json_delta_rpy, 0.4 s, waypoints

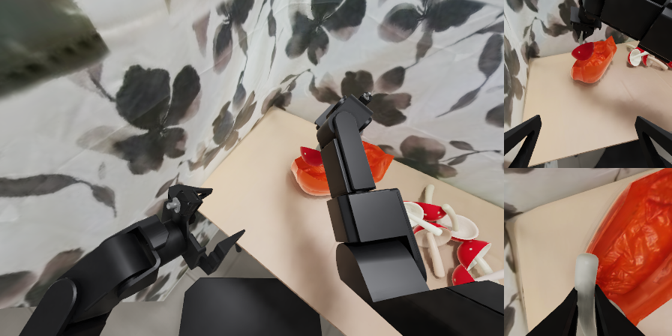R 621 -203 191, 40 -9 -91, -65 -72 -22, 15. L 355 71 288, 58 -70 -42, -77 -64 0, 99. Base. Camera 219 24 688, 50 -1 -86, 1 -100 2

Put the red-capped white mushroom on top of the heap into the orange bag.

{"right": {"position": {"x": 8.3, "y": -13.1, "z": -40.2}, "rotation": {"roll": 0.7, "pitch": 0.5, "yaw": 5.5}, "grip": 0.00}, "left": {"position": {"x": 0.2, "y": 0.0, "z": 0.1}, "rotation": {"roll": 0.0, "pitch": 0.0, "yaw": 0.1}}}
